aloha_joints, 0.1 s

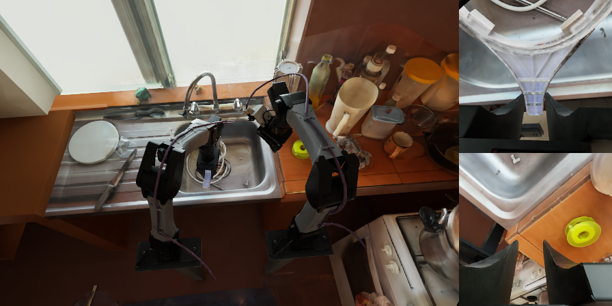R joints 9 94 87 -71 -8 -38, 304 -177 336, 17 17 -97, 75 -67 1, 34. L joints -26 111 78 -59 0 -15, 271 83 207, -4 2 -100, -20 -98 -1, 29. Camera -162 12 1085, 52 -2 -86, -8 -100 -2
[-0.459, 1.938, 1.353, -1.026, 0.006, -0.265, 0.33, 0.165, 1.635, 1.511, -1.245, -0.143, -0.665, 0.40]

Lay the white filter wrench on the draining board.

[-0.348, 1.814, 1.243, -0.999, 0.006, -0.156, 0.00, 0.248, 1.682, 1.459, -1.193, -0.110, -0.630, 0.38]
